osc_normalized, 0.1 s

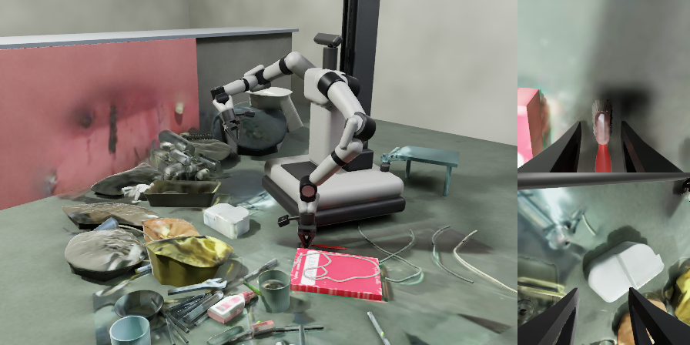R 346 -137 322, -22 36 -91, 12 93 34, 41. L 208 303 22, -2 -4 -100, -43 -90 5, 32. Camera 896 1711 876, -31 -89 -34, -94 33 0

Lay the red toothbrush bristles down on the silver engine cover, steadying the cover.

[0.000, 0.000, 0.000, 0.000, 0.000, 0.000, 0.07, 0.002, -0.001, -0.012, 0.000, 0.000, 0.000, 0.27]
